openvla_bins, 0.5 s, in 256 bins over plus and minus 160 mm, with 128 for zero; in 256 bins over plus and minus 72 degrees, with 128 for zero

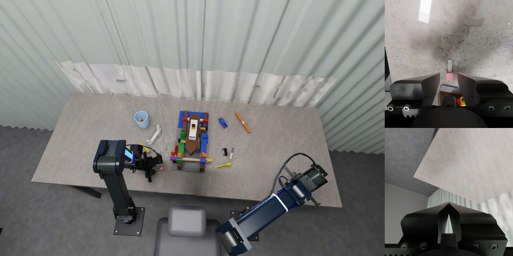R 449 228 852, 51 12 85, -52 -74 42, 0. L -209 230 1162, 42 33 84, -28 -84 46, 31. Camera 1173, 0 -47 -88

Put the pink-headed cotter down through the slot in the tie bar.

128 128 128 128 128 128 0 132 135 146 128 128 128 97
